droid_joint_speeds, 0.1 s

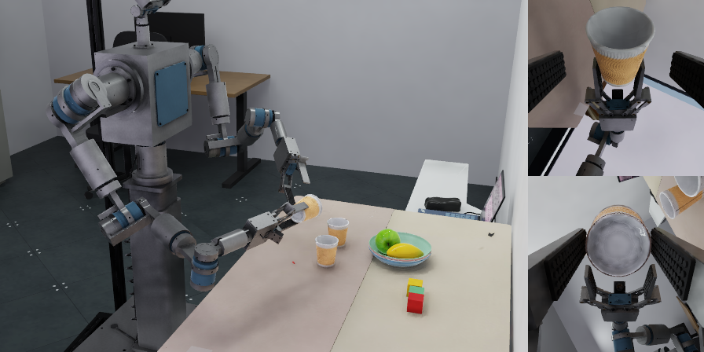R joints 126 -86 -50 -50 66 101 21, 568 -191 204, 37 93 -4, -48 15 -87, 55. L joints -103 -102 136 -104 -12 56 -99, 545 -109 228, 48 -78 -40, 47 -15 87, 85. Camera 1023 -1745 906, -32 88 -34, 94 34 0

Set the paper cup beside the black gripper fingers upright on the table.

[0.01, 0.01, 0.02, -0.01, 0.00, 0.02, 0.02, 0.44, 0.00, 0.06, -0.06, 0.02, -0.15, -0.11, 0.08, 0.07]
